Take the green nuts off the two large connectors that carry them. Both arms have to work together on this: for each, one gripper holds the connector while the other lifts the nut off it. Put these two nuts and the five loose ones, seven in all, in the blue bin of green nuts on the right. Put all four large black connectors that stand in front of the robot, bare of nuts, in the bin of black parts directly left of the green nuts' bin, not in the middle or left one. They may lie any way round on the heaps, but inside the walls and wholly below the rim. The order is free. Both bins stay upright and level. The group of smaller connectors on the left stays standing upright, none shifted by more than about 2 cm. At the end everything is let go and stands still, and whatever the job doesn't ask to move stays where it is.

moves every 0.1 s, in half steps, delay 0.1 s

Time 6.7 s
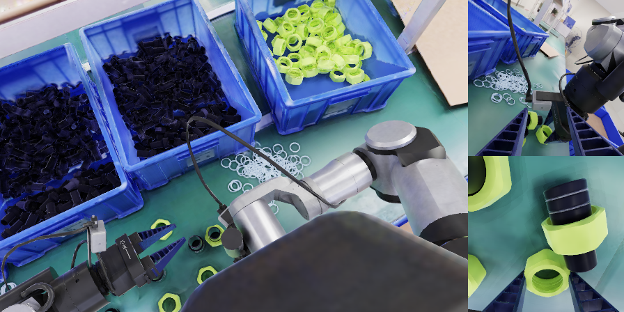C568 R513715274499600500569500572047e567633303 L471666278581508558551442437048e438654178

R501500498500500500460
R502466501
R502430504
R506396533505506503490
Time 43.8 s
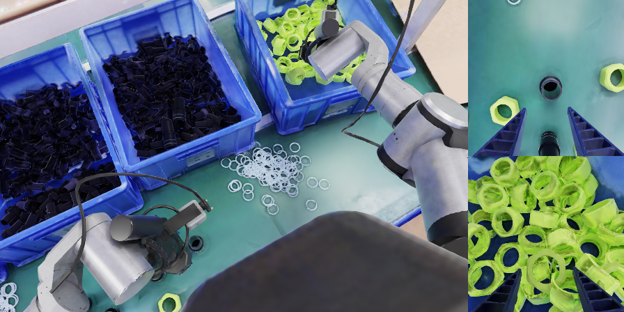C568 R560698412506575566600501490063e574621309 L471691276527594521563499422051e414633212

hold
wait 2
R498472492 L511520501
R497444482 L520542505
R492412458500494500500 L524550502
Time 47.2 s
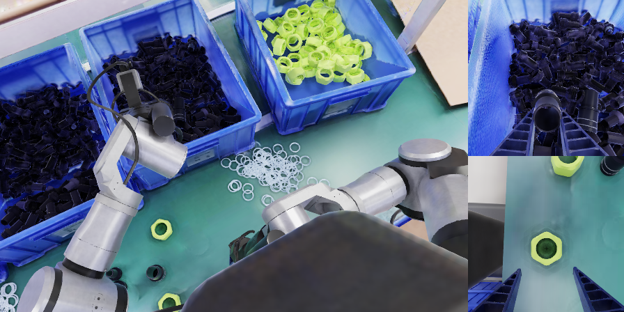C568 R500700258466591477445501584063e581638296 L441683359472564572593499537028e443630246

Re502508492 L490550513500496500524
L492516509500498500519
L501504503
L501496503
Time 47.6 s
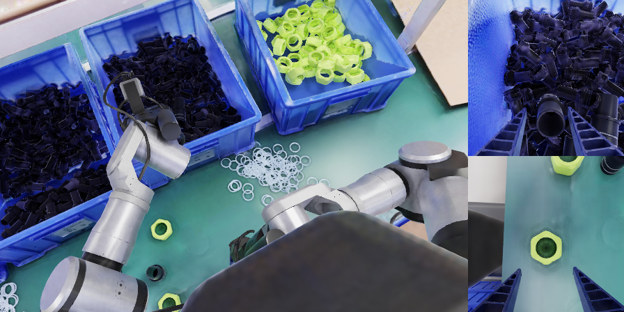C568 R500700258466591477445501584063e581639295 L440689361471564571592499538050e448631249

hold
hold
hold
hold
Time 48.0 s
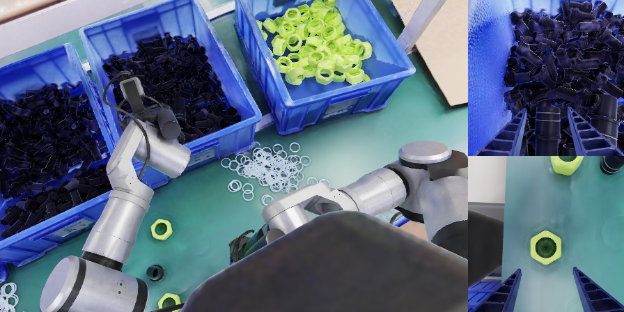C568 R500701258466591477445501584063e581639295 L440689361471564571592499538050e449630249

hold
hold
hold
R490524494 L505470487
R482550487500504500500 L511442476
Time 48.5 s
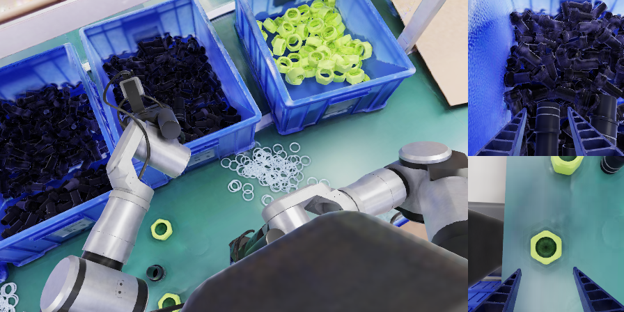C568 R499702258466591478445500584063e581640294 L441687359471565570592499539050e446631248

R483556481 L519408463
R487550483 L525392448
R488540489 L524406454
R492534491 L523430465
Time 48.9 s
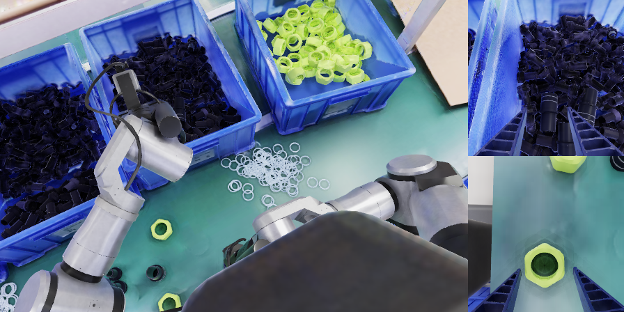C568 R495712256466591478447500585063e578644291 L444668351471565571592499539050e439630244

R494518494500502500460 L511466481e479486497
R498506496500502500460 L502488497e484486500
R499500497500500500460 L496498500
R501500498500500500460
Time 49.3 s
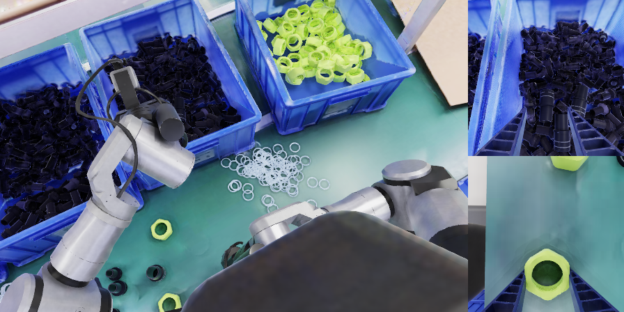C568 R494714255465591478447500585048e578645289 L446664348471565571592499539050e436629244

R501500498500500500460
R501500498500500500460
R510480503491496495490 L504490468496508502500
R517458510484494491490 L510480439494514503500
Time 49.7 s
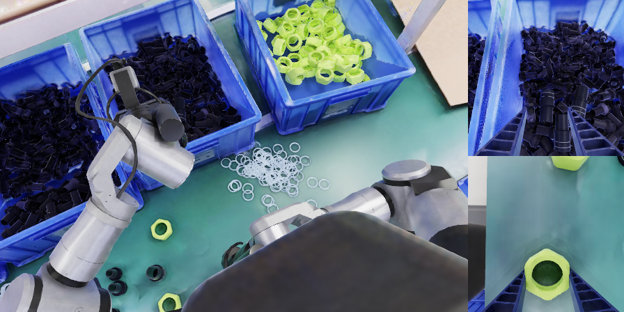C568 R496713254468591474446505584048e579643291 L446663346472565571593500537050e433629241

R525430549486504492490 L509486404489524503500
R537414569487512490490 L508494378486534501500
R539406589500522496490 L502506368480540502500
R539404593511530501490 L503514370479544504500
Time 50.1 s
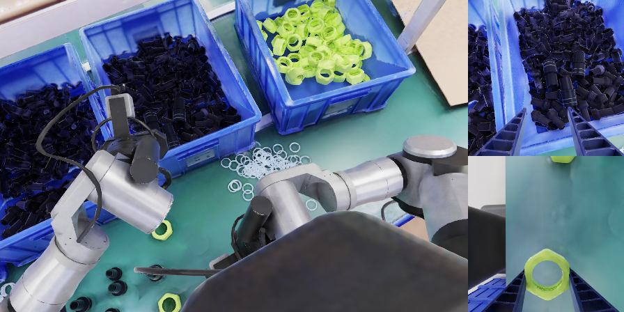C568 R504698266471591469454515588048e584633299 L448662322487573567599505514050e420629228

R542406591511532501490 L501522369477546503500
R543410594512536500490 L500528371476548502500
R543412598512540500490 L498534374476550505500e459484406
R542414600509540500490e558428496 L498542374476550505500e470486407
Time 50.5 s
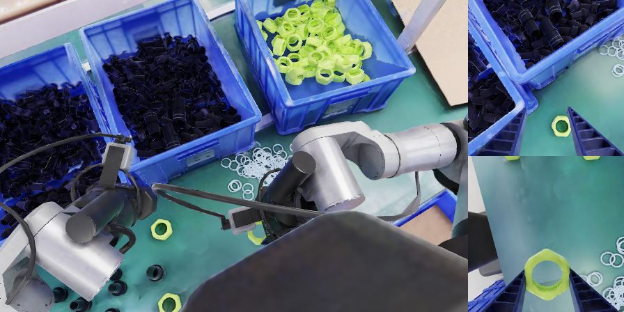C568 R513679285466593484480509597048e597617302 L448668295507584554597507476050e409625209

R542418604507542499490e552430490 L501552376476546502500
R544420608505544499490 L500558383477542503500
R545424611504546498490 L503570389480538502500
R544428613504546498490 L504578392480534502500
